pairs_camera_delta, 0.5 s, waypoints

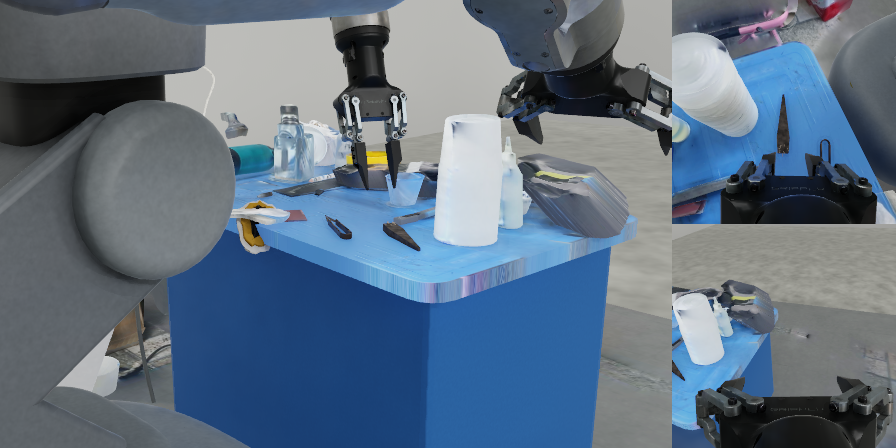R 231 -67 708, 40 36 84, 87 13 -47, 103. L 56 -55 1033, 12 99 -9, -95 9 -30, 35. Camera 295, 0 -96 -27

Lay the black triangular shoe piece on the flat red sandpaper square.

L: position x=+18 y=+18 z=-6 rotation rx=+0.2 ry=+0.2 rz=+0.3 grip=-1
